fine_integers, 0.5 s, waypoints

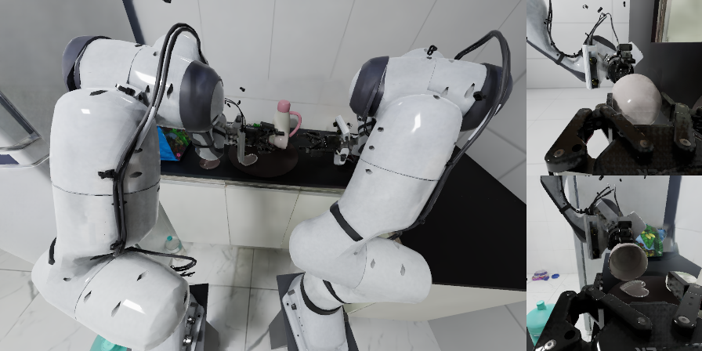R 511 -253 171, 18 98 -3, 98 -18 0, 88. L 518 -183 172, -18 -98 -4, 0 4 -100, 65. Camera -114 8 611, 69 -14 -71, -13 -99 7
51101,-25257,17088,-13652,-11468,-13240,8780,51830,-18257,17236,-1855,-21728,20799,6521

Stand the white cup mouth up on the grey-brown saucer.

50890,-25648,17397,-13416,-11135,-13364,8780,52045,-18922,17547,-1808,-21339,21292,2466
